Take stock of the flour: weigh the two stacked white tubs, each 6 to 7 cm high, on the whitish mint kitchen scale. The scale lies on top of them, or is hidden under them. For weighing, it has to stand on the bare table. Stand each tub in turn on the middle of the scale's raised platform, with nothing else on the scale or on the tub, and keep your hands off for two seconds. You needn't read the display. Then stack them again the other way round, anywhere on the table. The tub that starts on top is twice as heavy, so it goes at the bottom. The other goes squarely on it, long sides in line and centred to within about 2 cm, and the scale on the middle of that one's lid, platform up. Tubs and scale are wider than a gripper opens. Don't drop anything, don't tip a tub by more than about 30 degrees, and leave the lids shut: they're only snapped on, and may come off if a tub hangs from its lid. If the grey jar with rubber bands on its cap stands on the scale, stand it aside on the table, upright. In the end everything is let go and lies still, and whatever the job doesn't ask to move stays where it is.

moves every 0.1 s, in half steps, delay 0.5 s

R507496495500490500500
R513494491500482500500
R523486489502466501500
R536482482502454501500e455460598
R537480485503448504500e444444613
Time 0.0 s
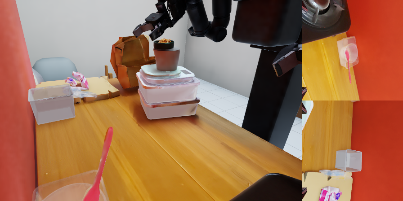C525 R488526435434559453442501582107e580520502 L550526311420558484479498598107e651518364

R534486490504446504500
R540486487505444503500
R544486484506442501500
R540486482504444502500
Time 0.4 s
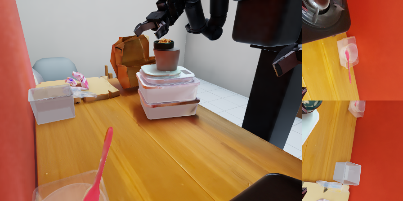C525 R495523430448558437424503565107e574516511 L550526311420558484479498598107e651518364

R536484482504446502500
R527490487504458502500e436444530
R516490490501470503500e450456520
R511498496502486501500
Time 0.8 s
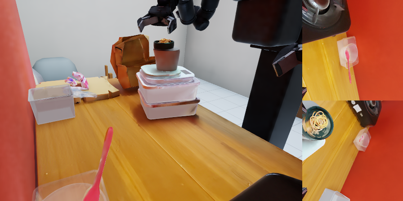C525 R504519426478558422404501528107e562504529 L550526311420558484479498598107e651518364

hold
hold
hold
hold
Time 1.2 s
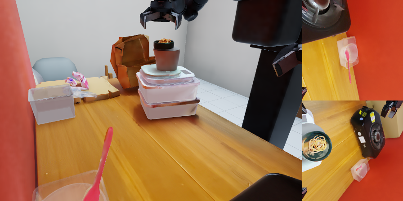C525 R510515423503559419400500496107e551494536 L550526311420558484479498598107e651518364

R502510487
R505518476
R505528467
R505532460
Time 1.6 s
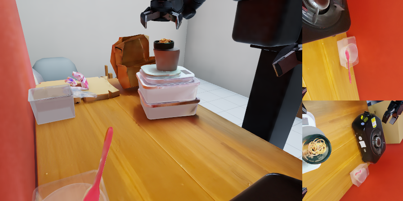C525 R511516422504559419400500495107e548493536 L550526311420558484479498598107e651518364

R505532460
R503530463
R502524470498498499491
R502516474498498499491
R499508484500500500460
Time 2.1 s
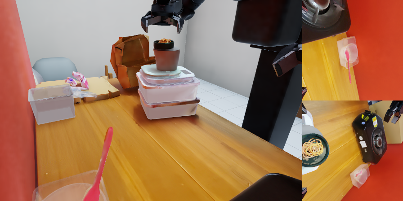C525 R512521417503559420400499495107e546495533 L550526311420558484479498598107e651518364

R499502493500502500460
R498498499498502499465
R500498500498500499480
R500486500500500500480
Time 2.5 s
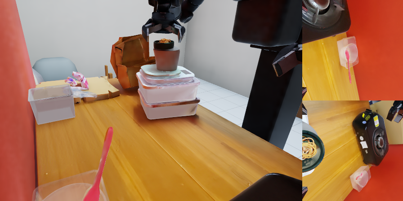C525 R512526411504559420400500494100e543498530 L550526311420558484479498598107e651518364

R498472499500500500480
R496458498
R495456497
R497470496
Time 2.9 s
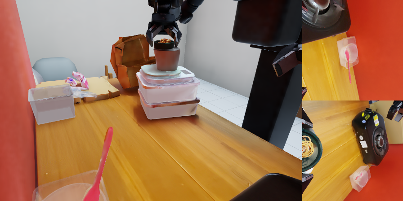C525 R512526410504559419400500495075e542499528 L550526311420558484479498598107e651518364

R497486496e491494500
R499494497e494494504
R496498500
hold
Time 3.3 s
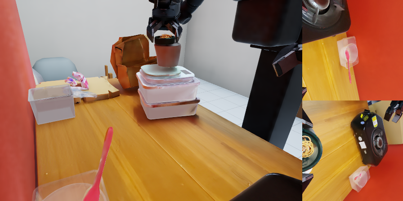C525 R513521410505560420400501495075e541499527 L550526311420558484479498598107e651518364

hold
hold
hold
hold
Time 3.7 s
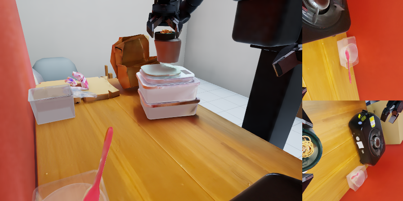C525 R512519410504559420400500495075e539499527 L550526311420558484479498598107e651518364

R485500495500508500490
R468500488500514500490
R444496478498524499490
R425494476498534499490
R418492481497536501490
R418490486497536501490
R417492505497538501490
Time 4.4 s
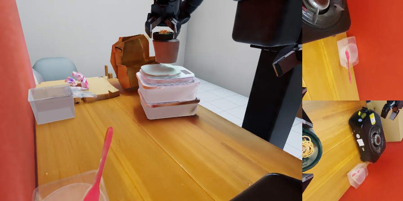C525 R509520409500560420400500500075e539501524 L550526311420558484479498598107e651518364

R419490518497536501490e504520466
R418512530497538501490e513514484
R416530534497538501490
R425564529499536497490
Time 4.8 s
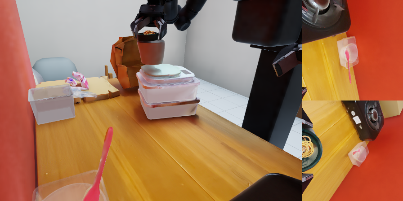C525 R493520407479560423403500526075e538508514 L550526311420558484479498598107e651518364

R427582521499536497490
R437594513502534496490
R443598507500530496490
R445596502499528497490
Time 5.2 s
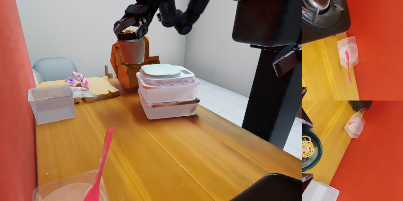C525 R473524413456558432416499554075e542514507 L550526311420558484479498598107e651518364

R446594504499528497490
R453590499499524497490
R453584501499524497490
R468570497499516497490
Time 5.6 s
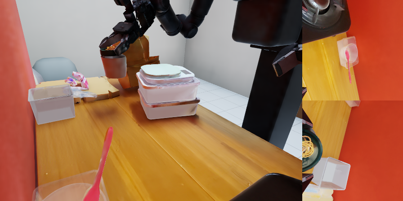C525 R460539416442558443429499571075e546517502 L550526311420558484479498598107e651518364

R479558496500510500490
R488540496
R498532495e489496504
R500514496498500499532e488494510
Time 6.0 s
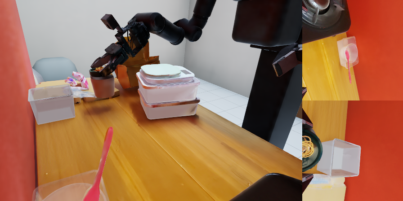C525 R449558418433559455444500583075e549520495 L550526311420558484479498598107e651518364

R499504502502500501531
R499500502502500501526
R502498501500500500509
R508490506
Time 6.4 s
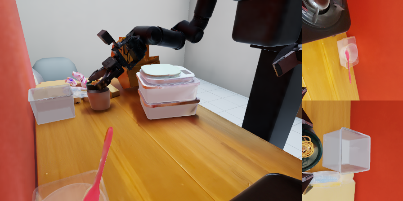C525 R446567417431559458448501586075e549521492 L550526311420558484479498598107e651518364

R515482510
R524472519
R531464522e515494537
R529466522e514494534
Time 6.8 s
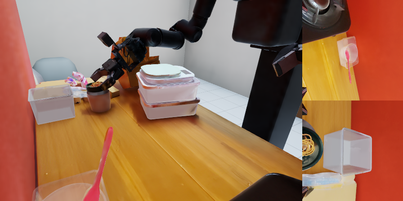C525 R446568417431559458448500585106e548521493 L550526311420558484479498598107e651518364

R524474519
R514486512
R506498505
R501502503
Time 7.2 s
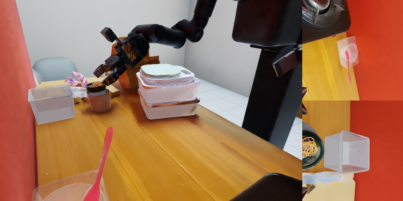C525 R451562420431559458448501586106e550520496 L550526311420558484479498598107e651518364

hold
hold
R515494505496502496500 L494500521503502504500
R527486509491504491500 L489502544504504506500
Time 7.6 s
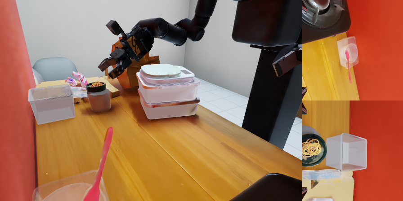C525 R454558422431559458448500585106e553520500 L550526311420558484479498598107e651518365

R543476513485508486494 L483504574508506506495
R553470515480510481494 L478506592512506508495
R562466520479512476490 L472506609516508508492
R564466523477514470493 L471510620517508506494e517492542
R563464525476514468491e545508482 L467510624518510504492e516492530
R561464526477516466494e536506478 L470514622518510500495
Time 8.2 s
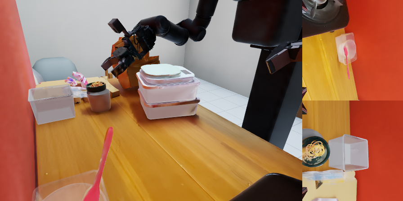C525 R459555423434560456451509587105e557521500 L548527319418555486481495598106e652518370

R559468530480516463491 L468510622519510498493
R558470527479516462493 L466508626521510497495
R552468526477518462490e520504479 L463508622521508497492e474510521
R552474526477520457493e518494531 L460506621520508496494e467510517
